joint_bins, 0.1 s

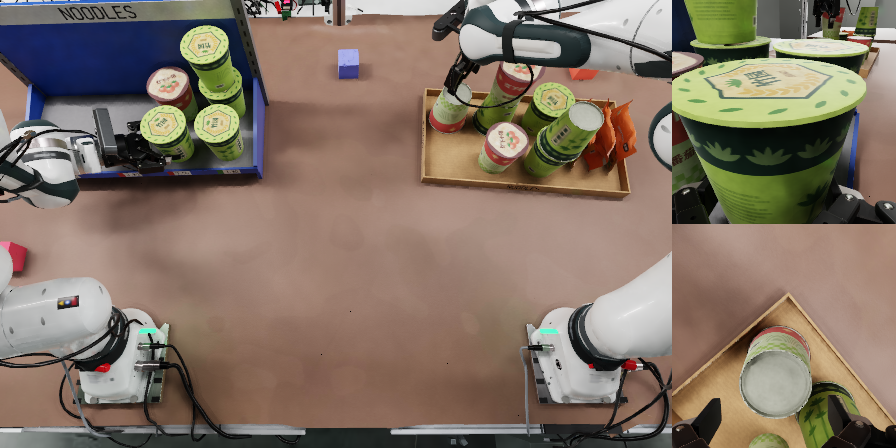R joints 6 25 17 -101 -9 125 -20, 611 -296 161, 0 -1 -100, 72 -70 0, 90. L joints 11 20 6 -142 -89 108 161, 478 436 103, 35 -88 -33, -93 -36 -1, 81. Camera -91 13 1034, 35 1 -94, 0 -100 -1

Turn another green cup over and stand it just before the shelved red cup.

129 130 128 127 127 131 129 255 128 128 128 128 128 128 128 255
